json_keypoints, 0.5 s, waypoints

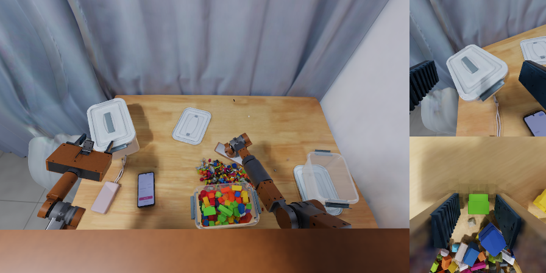R 536 -152 24, 33 -22 -92, -54 -84 0, 36. L 460 400 313, 93 2 -37, -11 -94 -33, 88. Base. Camera 64 -2 920, 57 0 -82, 0 -100 0
{"right": {"points": [496.6, -126.3, 134.1, 551.4, -128.5, 23.7, 521.1, -175.8, 23.9]}, "left": {"points": [348.8, 397.4, 357.4, 454.3, 349.2, 295.3, 466.4, 450.3, 331.2]}, "base": [0.0, 0.0, 0.000]}

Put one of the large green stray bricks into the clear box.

{"right": {"points": [499.3, -127.4, 134.3, 547.5, -142.0, 24.6, 533.2, -164.3, 24.5]}, "left": {"points": [348.7, 397.6, 357.2, 454.2, 349.3, 295.3, 466.4, 450.5, 331.2]}}
